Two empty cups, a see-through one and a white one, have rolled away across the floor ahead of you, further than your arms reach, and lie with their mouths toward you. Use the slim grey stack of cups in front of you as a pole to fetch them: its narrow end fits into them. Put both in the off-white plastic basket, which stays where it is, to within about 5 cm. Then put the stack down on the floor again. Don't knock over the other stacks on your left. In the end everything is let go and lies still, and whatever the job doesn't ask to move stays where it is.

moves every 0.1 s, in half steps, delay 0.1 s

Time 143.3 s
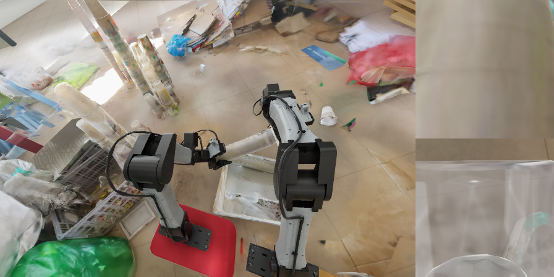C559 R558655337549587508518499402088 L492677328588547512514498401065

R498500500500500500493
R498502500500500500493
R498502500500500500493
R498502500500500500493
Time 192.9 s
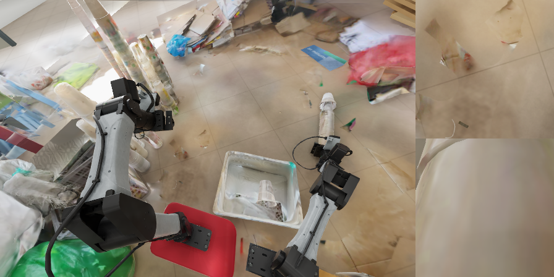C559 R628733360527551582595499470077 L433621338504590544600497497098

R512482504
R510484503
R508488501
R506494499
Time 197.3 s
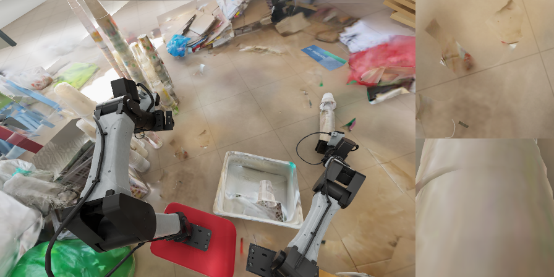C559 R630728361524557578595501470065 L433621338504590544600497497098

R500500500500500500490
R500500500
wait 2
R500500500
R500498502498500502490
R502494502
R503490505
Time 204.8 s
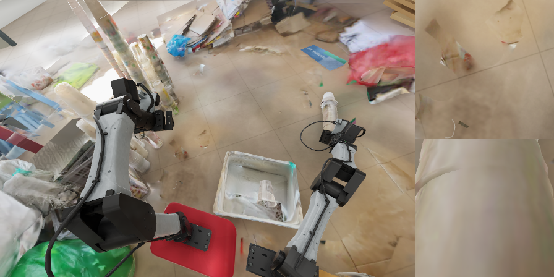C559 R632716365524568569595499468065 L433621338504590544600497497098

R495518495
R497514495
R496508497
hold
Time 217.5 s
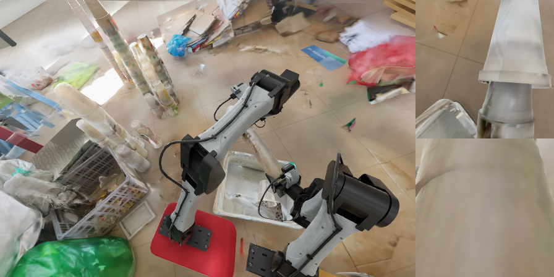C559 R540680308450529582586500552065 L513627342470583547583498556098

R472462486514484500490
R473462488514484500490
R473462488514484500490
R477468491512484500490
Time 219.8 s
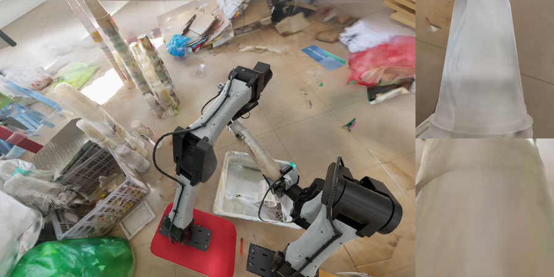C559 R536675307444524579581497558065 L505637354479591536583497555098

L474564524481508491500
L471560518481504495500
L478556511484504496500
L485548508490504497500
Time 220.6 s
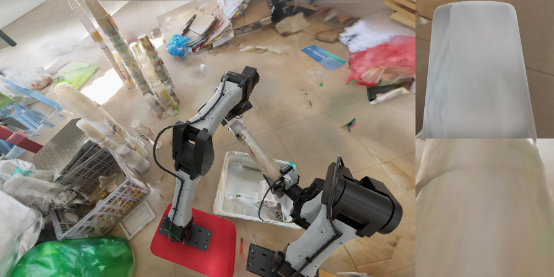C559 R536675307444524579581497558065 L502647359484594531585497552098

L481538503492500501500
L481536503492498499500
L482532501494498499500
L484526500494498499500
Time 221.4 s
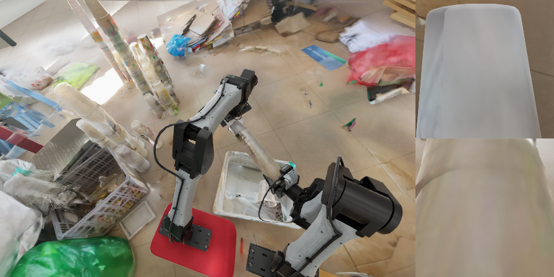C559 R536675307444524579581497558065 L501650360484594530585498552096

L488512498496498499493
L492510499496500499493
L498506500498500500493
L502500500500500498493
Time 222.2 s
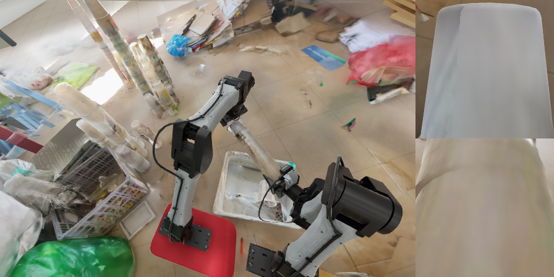C559 R536675307444524579581497558065 L499652360485595528585498553075

L500500500500500500493
L498500500500500500493
L498500500500500500493
L498500500500500502493
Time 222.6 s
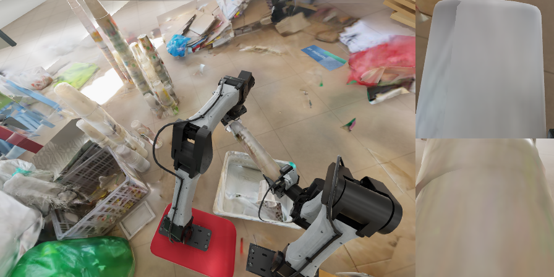C559 R536675307444524579581497558065 L500652360485595528585498553068

L498500498500500502493
L498500498500500502493
L498500498500500502493
L498500498500500502493
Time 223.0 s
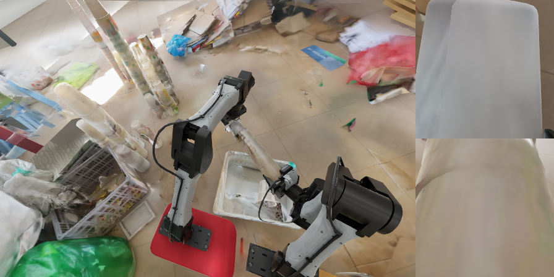C559 R536675306444524579581498558065 L500652360485595528585498553063

L498500498500500502506
hold
hold
hold
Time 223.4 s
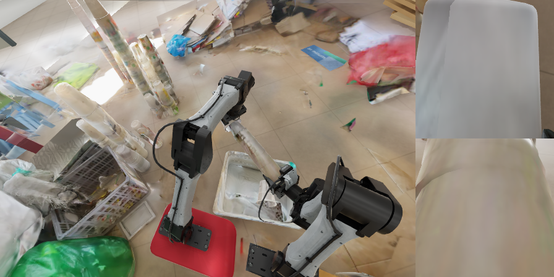C559 R536675306444524579581498558065 L500652360485595528585498553063

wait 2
R512506488 L489494517
R523510471 L479490531
R536516451 L467478556
R546518438505500495490 L456464576505500497500
R535512455509500491490 L466460564509500495500
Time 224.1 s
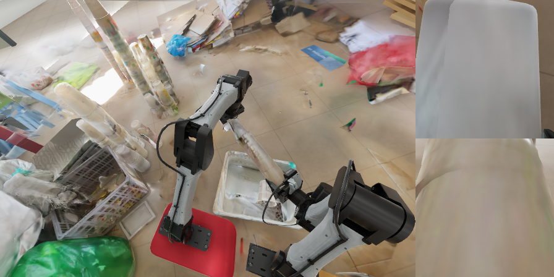C559 R539678298443525578582508557065 L495653365482595525585502553063

R554502480517504480490 L465462547509504495500
R566494490515504484490 L465464533505508495500
R579488502512510486490 L470470500503514492500
R588478517515514480490 L474480470501520490500
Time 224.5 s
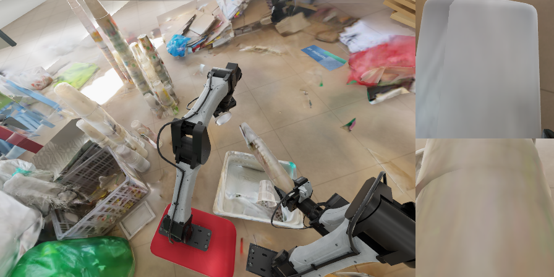C559 R548680295449529581586506551065 L489651370482595525586502552063

R558482517512510488490 L488476460499518490500
R551488514505510495490 L515458454504520486500
R549492511500512502490 L532460450508522485500
R560492515498516502490 L541472431504526484500
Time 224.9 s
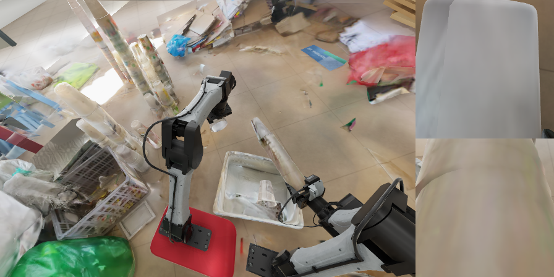C559 R559678298458529586589496545065 L484655361484596522590505543063

R545492511498514502490 L542472450506520487500
R547494511498514502490 L548474449504522486500
R553492512498516502490 L547478444504522486500
R566492516498518502490 L549482430502526486500
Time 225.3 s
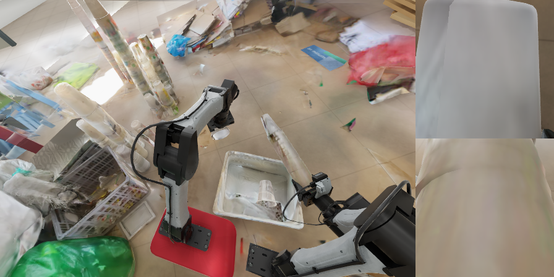C559 R567678300465531588593497538065 L487657350488597520594505533063

R551492512500514502490 L544474452504520484500
R551494512498514502490 L546474452504520484500
R553496512498514502490 L547480444504522484500
R564494516498518502490 L549486428502526486500
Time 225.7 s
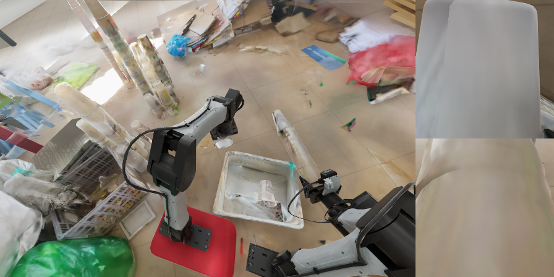C559 R574677302472532590595497531065 L490659340491598518597505522063

R551496512498514502490 L546480448504520486500
R551500510495516503490 L546482450504520486500
R555502510495516503490 L546486446502520484500
R567500514496520501490 L549490430500524486500
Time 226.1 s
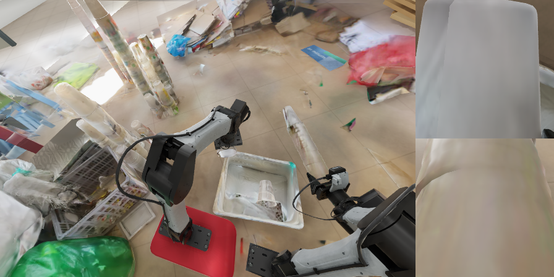C559 R582675304479534592597496523065 L494662329493598516599505511063

R551504510495516503490 L544484450502518486500
R547512507495516503490 L544484450502520486500
R551518508495516505490 L547488444500520486500
R561522511493518503490 L551494429498524486500
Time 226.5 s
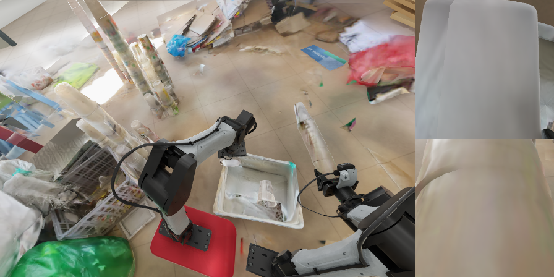C559 R589674306486535593599496516065 L497664320495599514600505501063

R547524507493516505490 L546488448500518484500
R542534504493516505490 L542498450500516486500
R542542504493516505490 L544508448500518486500
R547548507493518505490 L544520436498520488500
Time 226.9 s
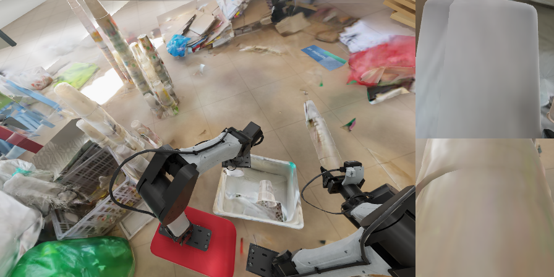C559 R596676307493537593600496508065 L501668309497599512599504489063

R538540504493514503490 L539508453498514488500
R532544503493512503490 L534518465498510486500
R528550502493512503490 L534534473500508486500
R528558502493512503490 L530554464496510489500
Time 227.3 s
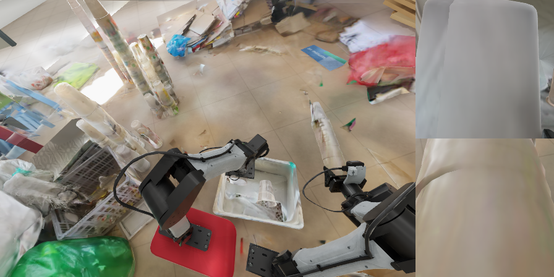C559 R601681308499539592600496502065 L504674303500599511598502481063

R520550501493510505490 L525542469495506493500
R516548500493508503490 L518552476493504495500
R514550502496508501490 L518562487495500491500
R512558504496508501490 L516578488495500493500
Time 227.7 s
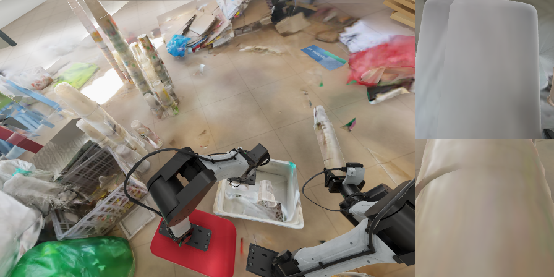C559 R603686308503541591600496498065 L506684301502599511598501478063

R508552501495506505490 L511556483493500495500
R504552501493506505490 L512554486493500495500
R506550503496504501490 L519560493495500491500
R504558503496504501490 L518578490495500493500
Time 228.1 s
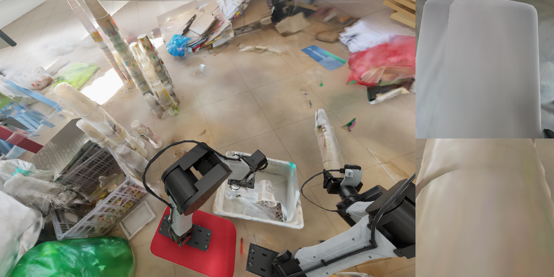C559 R604691308506542590600498495065 L505694300501600510598501478063

R500552502495504503490 L510558485492500497500
R498552502493504503490 L512556488495500495500
R499552504495504503490 L521562493497500491500
R499560504495504503490 L516578490495500493500
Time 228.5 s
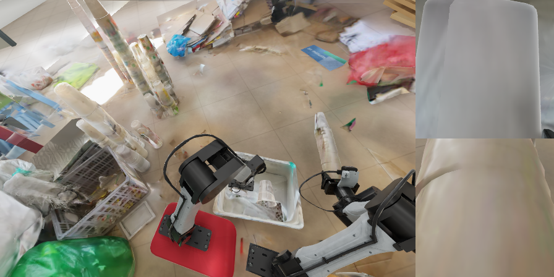C559 R604697308508544590600497493065 L505707300501600510598501478063

R498552500495504503490 L510556485493500495500
R498560500493504503490 L518548490495500493500
R500568502494504501490 L526548500498500490500
R498582502491506503490 L524558500497500491500
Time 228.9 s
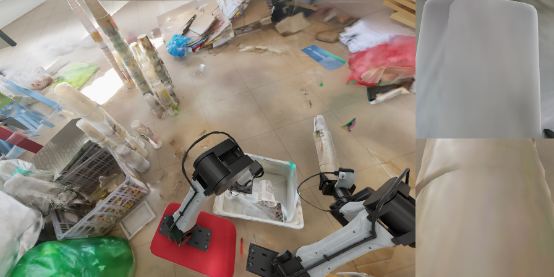C559 R605703308509545589600497491065 L503718298499600507597503478063

R494588499491508505490 L528560502497500491500
R496584499491508503490 L537532510500500488500
R498578498493506503490 L539510510502500488500
R496572497493506503490 L537508510502500488500
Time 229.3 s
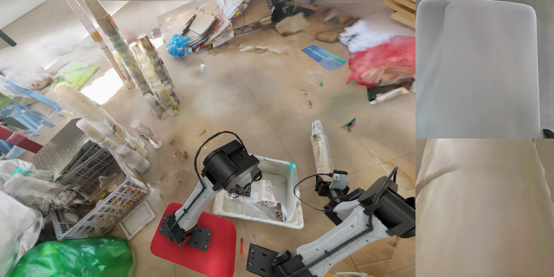C559 R605714308512548587599498488065 L502724297498600506597503478062

R496566497493504503490 L537508510502500488500
R494560497493502503490 L537508510500500488517
R494558497494502501490 L537508510500500488517
R492556497 L537506508500500488508
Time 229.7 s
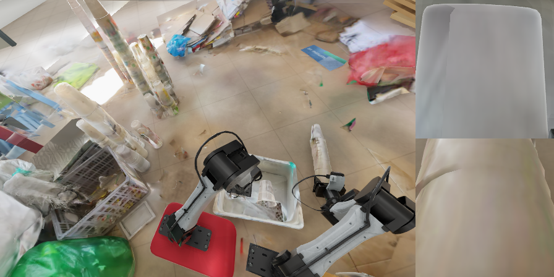C559 R605721308513550586599498486065 L502726297498600506597504478078

R490558497 L535500507500500488500
R490558497494500501490 L531472507499500490500
R490556497 L520446501499498494500
R490544497 L516418502
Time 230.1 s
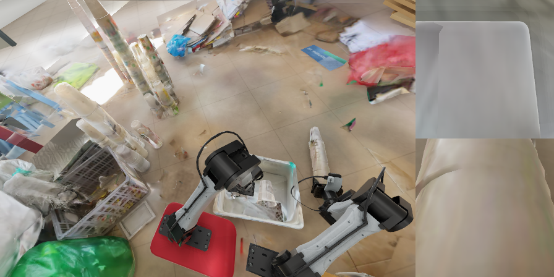C559 R606726308513551585599498486065 L504725297500600505597501477078

R488536496 L519396509505498493500
R488528496 L513396506505498495500
R490524497 L504402499
R488526496 L498404498
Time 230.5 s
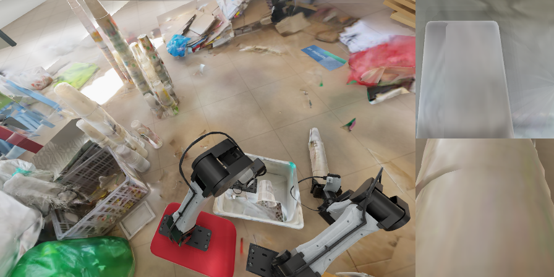C559 R605728308513551585599498485065 L507710299502600506597499477078

R488526496 L498404498
R488522496 L500404500
R492514497 L500402500
R493512495 L504404503503498494500
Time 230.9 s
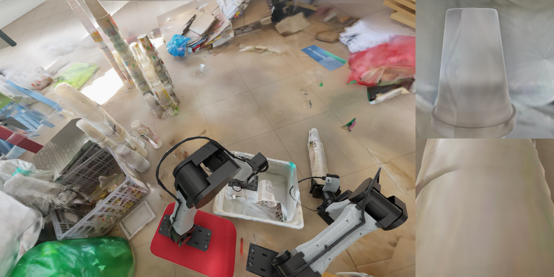C559 R605729309513551585599498486065 L506696297500600505597501477078

R493512495 L513398508505498493500
R491512495 L518396513507498491500
R491510495 L520400515507498491500
R493510495 L518424513507498491500
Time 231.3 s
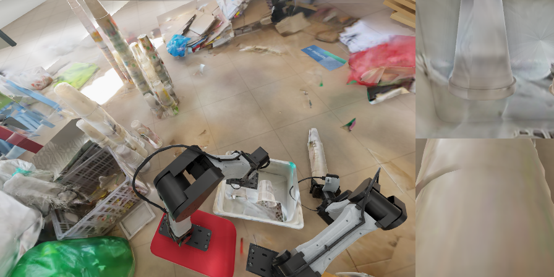C559 R605729309513551585599497486065 L505684297500600504597501477078

R493508495 L515434510505498491500
R493508495 L509440505505498495500
R493508495 L511438508505498493500
R493508495 L515442510507498491500
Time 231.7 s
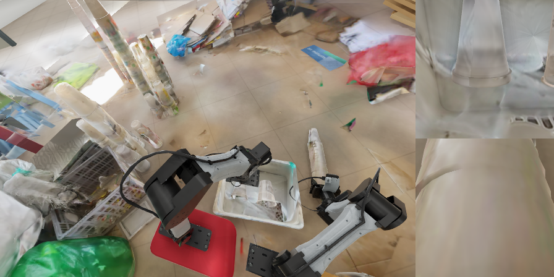C559 R605730309513551585599497486065 L506675297500600504597501477078

R495506495 L511448508505498493500
R495506495 L509454505505498495500
R495506495 L509456507505498493500
R495504495 L509456507505498493500
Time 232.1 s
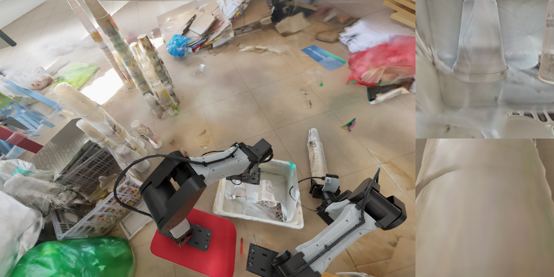C559 R605730309513551585599497486065 L506671298500600505597501477078

R497504495 L509456505505498493500
R497504495 L509458507505498493500
R496502497 L509464507505498493500
L509468505505498493500
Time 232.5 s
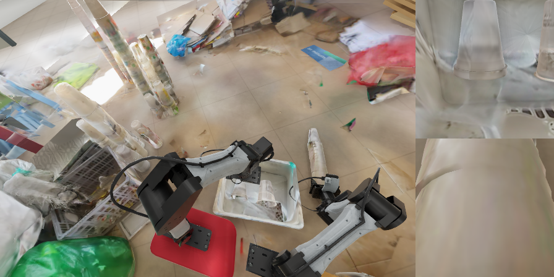C559 R605730309513551585599497486065 L506669298501600505597500477078

L507472505505498493500
L507472505505498495500
L507472505505498495500
L507474505505498495500
L507478505505498495500
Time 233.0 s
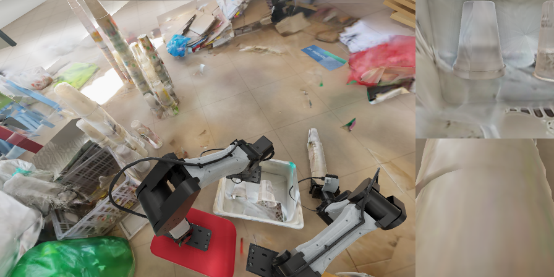C559 R605730308513551585599497486065 L507667298502600506597499478078

L504488503
L500496500
hold
hold
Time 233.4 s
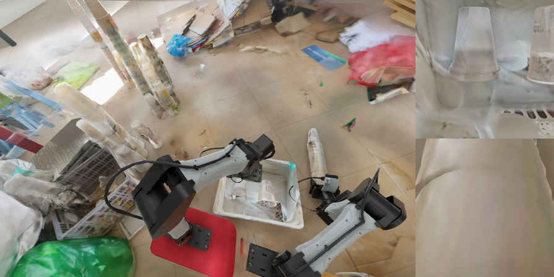C559 R605730308513551585599497486065 L507665298503600507598498478078

R502500500500500502535
R502500500500500502535
R504496501502500498527
R517484509505500495500
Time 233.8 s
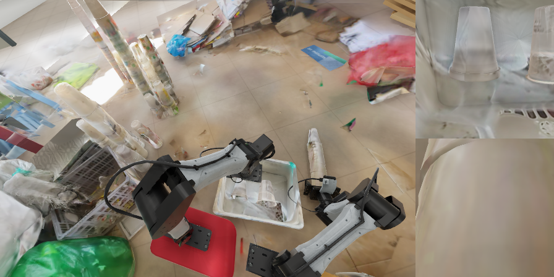C559 R602733307511555583599501486098 L507665298503600507598498478078

R517482509505500495500
R517484509505500495500
R515484508505500495500
R515462506503500496500
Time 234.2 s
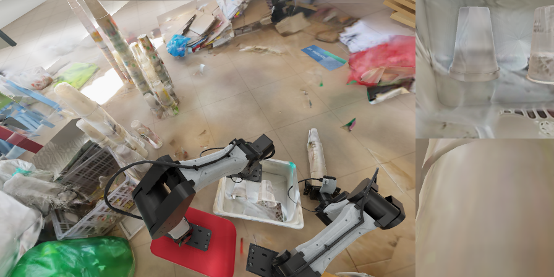C559 R602732307512554583599500486098 L507665298503600507598498478078

R512444504498500498500
R510410499494500499500
R514384498492500497500
R517374496493500495500
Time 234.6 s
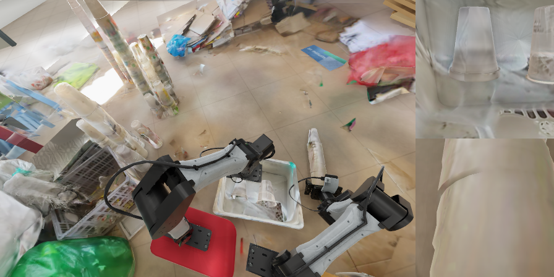C559 R601723306509558581599503487098 L507665298503600507598498478078

R515376494491500495500
R512382490488500496500
R510382489489502494500
R513416492495502491500
